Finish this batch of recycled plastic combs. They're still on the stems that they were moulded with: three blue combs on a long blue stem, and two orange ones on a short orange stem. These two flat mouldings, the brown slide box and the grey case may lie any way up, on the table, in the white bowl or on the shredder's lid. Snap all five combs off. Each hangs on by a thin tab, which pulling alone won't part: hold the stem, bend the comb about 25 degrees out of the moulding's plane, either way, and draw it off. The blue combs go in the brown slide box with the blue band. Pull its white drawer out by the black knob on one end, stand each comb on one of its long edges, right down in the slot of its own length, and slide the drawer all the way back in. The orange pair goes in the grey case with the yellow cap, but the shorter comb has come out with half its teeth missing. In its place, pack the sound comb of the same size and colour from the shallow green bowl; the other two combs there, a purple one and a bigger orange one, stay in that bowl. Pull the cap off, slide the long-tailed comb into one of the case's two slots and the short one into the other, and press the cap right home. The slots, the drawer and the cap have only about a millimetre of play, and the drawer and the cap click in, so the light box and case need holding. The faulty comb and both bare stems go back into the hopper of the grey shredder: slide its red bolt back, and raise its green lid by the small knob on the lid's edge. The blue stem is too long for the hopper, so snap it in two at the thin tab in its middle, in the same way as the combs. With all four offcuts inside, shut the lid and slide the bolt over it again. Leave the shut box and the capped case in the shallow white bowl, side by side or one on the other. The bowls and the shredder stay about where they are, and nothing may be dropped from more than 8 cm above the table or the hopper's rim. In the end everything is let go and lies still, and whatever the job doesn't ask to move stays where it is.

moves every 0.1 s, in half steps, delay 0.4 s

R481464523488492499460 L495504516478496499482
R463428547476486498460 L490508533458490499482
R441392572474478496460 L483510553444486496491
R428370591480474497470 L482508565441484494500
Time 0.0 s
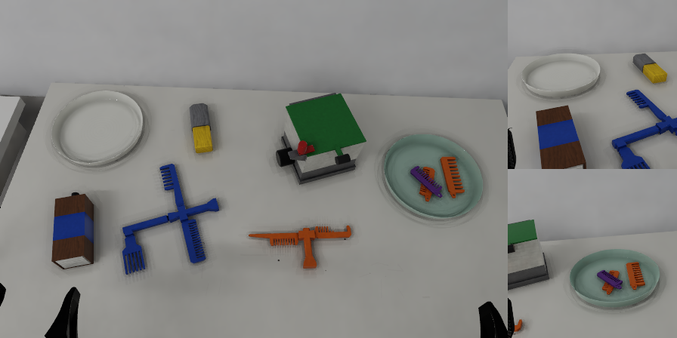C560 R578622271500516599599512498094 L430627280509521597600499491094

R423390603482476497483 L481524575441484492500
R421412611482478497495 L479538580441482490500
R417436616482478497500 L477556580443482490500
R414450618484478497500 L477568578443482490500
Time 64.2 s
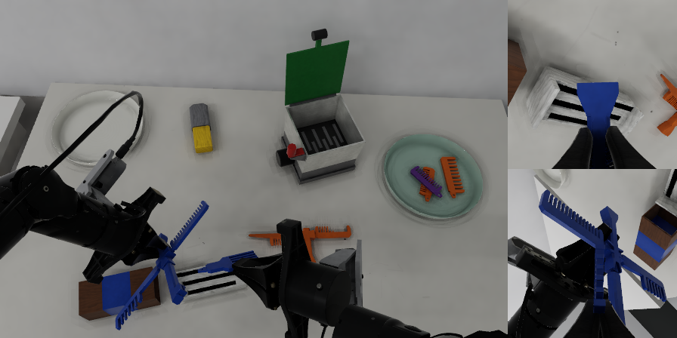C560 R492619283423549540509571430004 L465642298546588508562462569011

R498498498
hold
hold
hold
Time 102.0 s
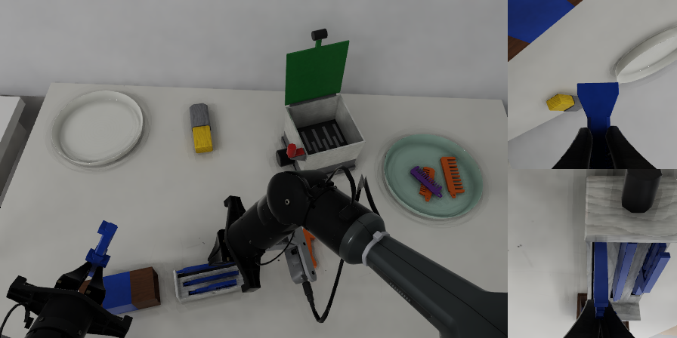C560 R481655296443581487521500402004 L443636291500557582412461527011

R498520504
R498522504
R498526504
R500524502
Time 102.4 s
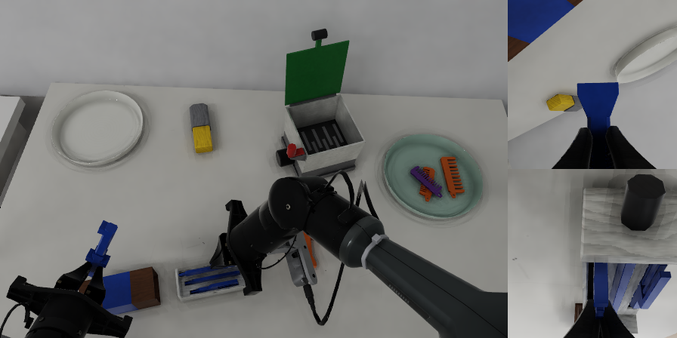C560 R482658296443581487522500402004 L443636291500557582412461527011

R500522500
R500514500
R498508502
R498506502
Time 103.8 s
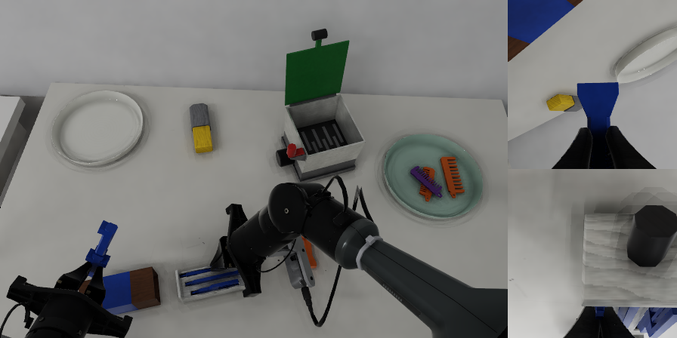C560 R482662296443581487521500402004 L443636291500557582412461527011

hold
hold
hold
R504468504500502500500 L547508513496506498490
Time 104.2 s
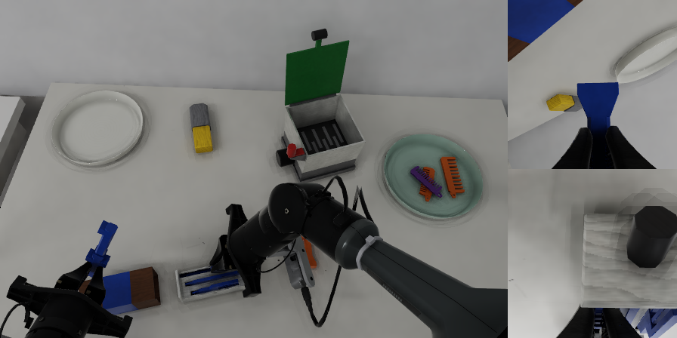C560 R482662296443581487521500402009 L443636291500557582412461527011

R506438506500504502500 L594514524492514499490
R519408517501512510527 L632504531493516486490
R532388528505516516527 L646492532494516474490
R555380538503526522514 L650482530495508460490
R571382541500534526500 L652476530495504452490
R584396535494540528500 L650468526494498446490
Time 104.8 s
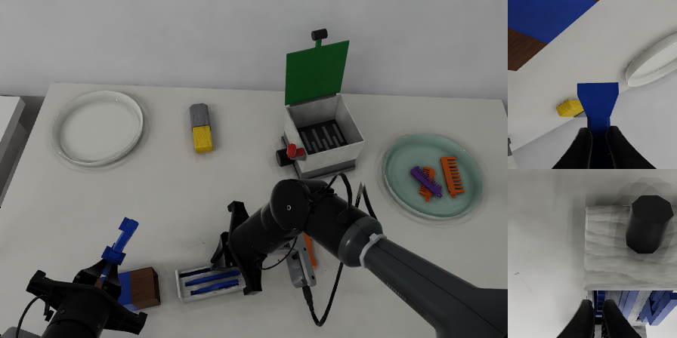C560 R482659297442581488519499402015 L450638293501560580414460531011

R588406528490542529500 L644464521494496444490
R597420512482544529500 L645466514490494443490
R604428499476546532500 L649468508488494441490
R595448476474540528500 L646488496484494447490
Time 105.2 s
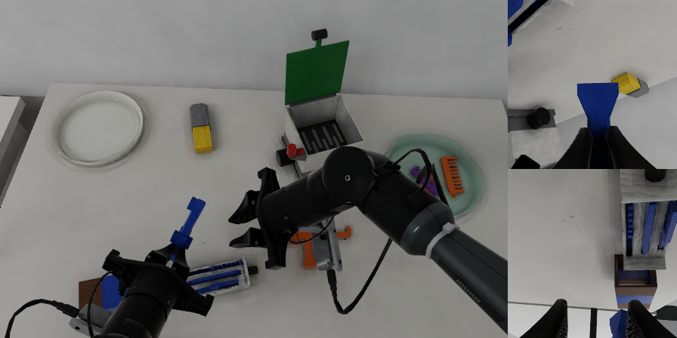C560 R492640304432573500503503400035 L473639298514562577410475536011

R581462459472532526500 L637506485483494453490
R551480457475518518500 L607522475484496469490
R528490464479510513500 L578526471485498479490
R508498475485504509500 L550514475489500487490
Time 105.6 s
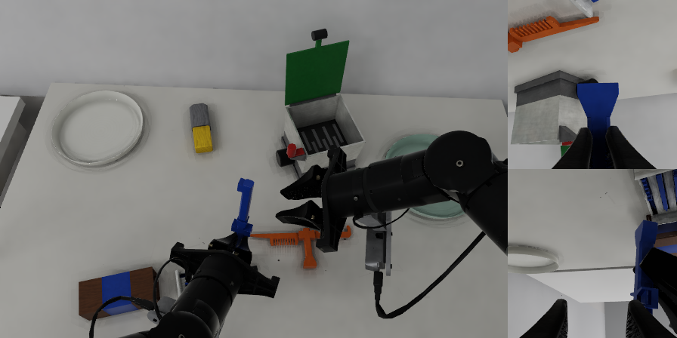C560 R510626307424563515477495403035 L497640301527562574406500533011

R499502484488502507500 L535502480493500488490
R493502490490500507500 L523478488499498486490
R490504495490500507500 L520462495501498484490
R490504495490498507500 L516452499501498484490
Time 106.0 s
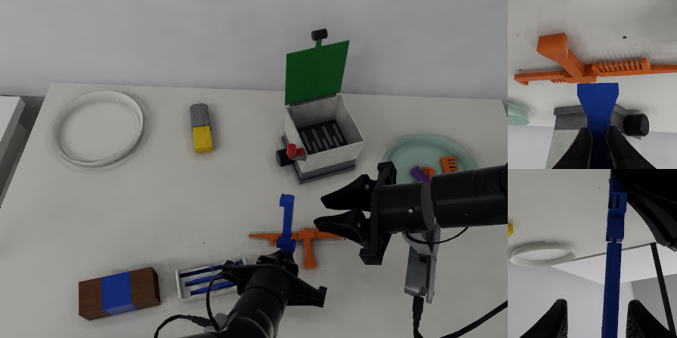C560 R520621302421558519466485407035 L512651297531566568406511531011

R490506495490498507500 L514452501501496484490
R490506495490498505500 L512452501501496486490
R492506499492500505500 L512452501501496486490
R494506500494500502500 L510464499501498486490
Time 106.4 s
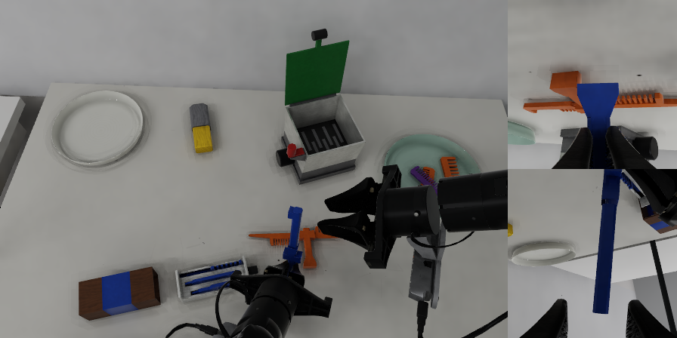C560 R521621301421558520465484408035 L514656295530568566406511532011

R496504500 L506486500501498490490
hold
hold
L498504498
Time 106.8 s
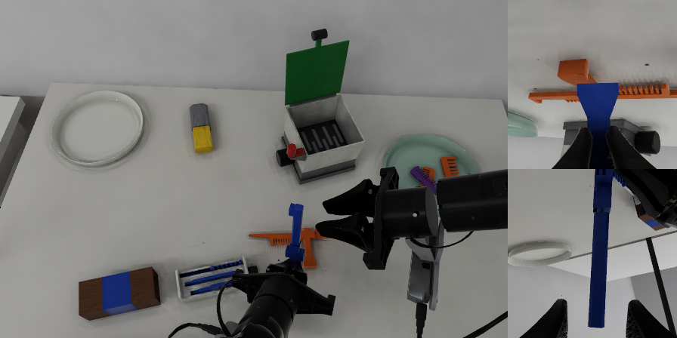C560 R520621300420557518466481408035 L515653296532567567406514531011

L496504498
L496504498
L496504498
hold
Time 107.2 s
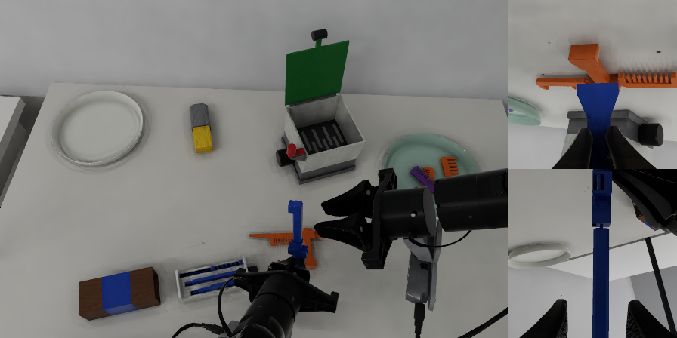C560 R520621300419557517466479408035 L516651296534565568406518530011

hold
hold
hold
R482510501
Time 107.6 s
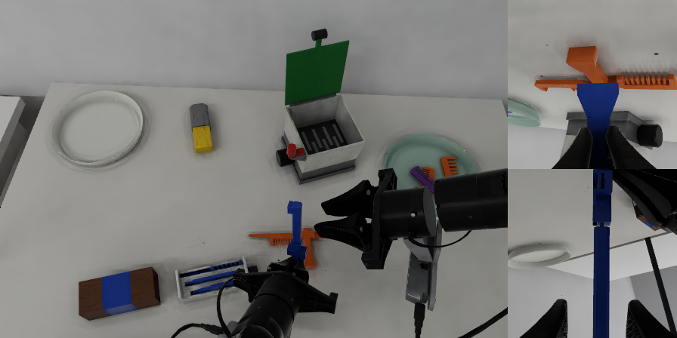C560 R520621300419557517466479408035 L515652296534565568406517531011

R464522504
R454530507
R455532511
R469526510
R481520509
R492512507
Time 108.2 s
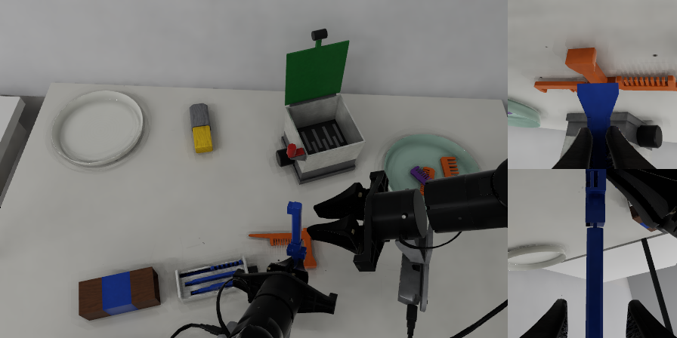C560 R516623300419557515468478408035 L515652296534566567406517531011

R500508504
R502504504502502498464
R502504502502500498464
R504504502502502498480
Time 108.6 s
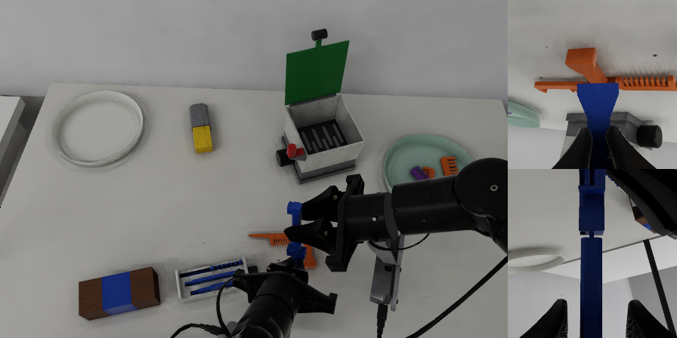C560 R510627301419556516467478408035 L515652296534566567406517531011

R502502498502500500490
R502502498502500500490
R502502498502500500490
R500500494516498495490
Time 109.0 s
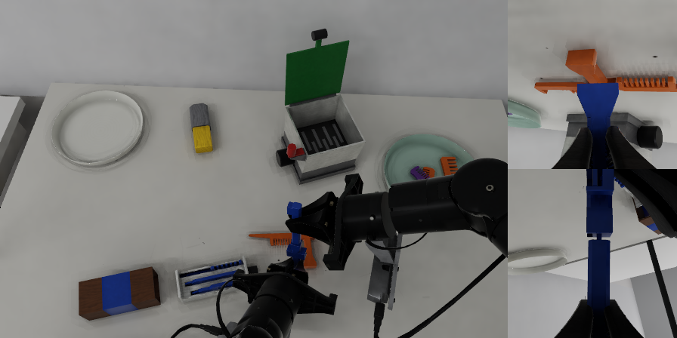C560 R510627302419556517466478408010 L515652295534566567406517531012

R499500490531496488490
R499500488543494485490
R499500486549492483490
R499502488549492483490
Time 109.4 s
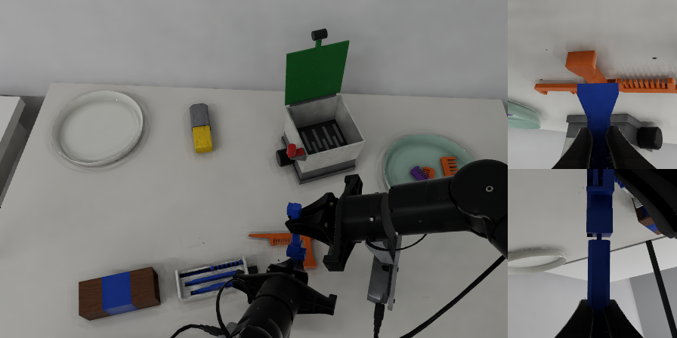C560 R510627301419556517466480408010 L515652295534566567406517531012

R499504488549492483490
R499504488549492481490
R499508488551492481490
R497502486547492481490
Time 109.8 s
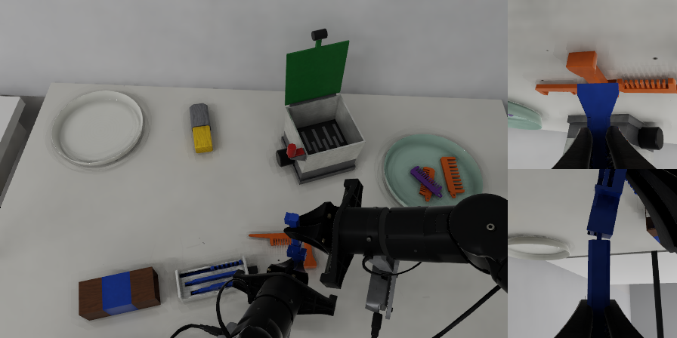C560 R510627299422557527468502405010 L515652295534566567407517531012

R497496486543492481490
R497494488533492484490
R493482484531492486490
R489472481529492488490
